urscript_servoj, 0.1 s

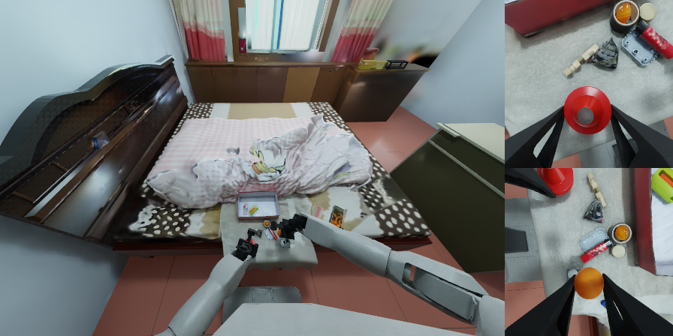R joints -25 -40 70 84 -1 -29 38, 427 -109 89, 3 34 -94, 100 -8 0, 40. L joints -9 21 -37 -87 31 39 -20, 373 84 38, 41 -13 -90, -33 -94 -1, 69. Torso joints -297. Base. Camera 160 58 991, 66 0 -75, 0 -100 -1
servoj([-0.4395, -0.7040, 1.2200, 1.4649, -0.0119, -0.5114, 0.6708]) # right
rq_move(142) # right
servoj([-0.1623, 0.3748, -0.6474, -1.5203, 0.5388, 0.6784, -0.3520]) # left
rq_move(59) # left
set_torso([-0.297])
set_base([0.000, 0.000, 0.0000])

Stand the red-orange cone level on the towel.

rq_move(153) # right
servoj([-0.1555, 0.3699, -0.6552, -1.4944, 0.5347, 0.6599, -0.3427]) # left
rq_move(72) # left
set_base([0.000, 0.000, -0.0001])
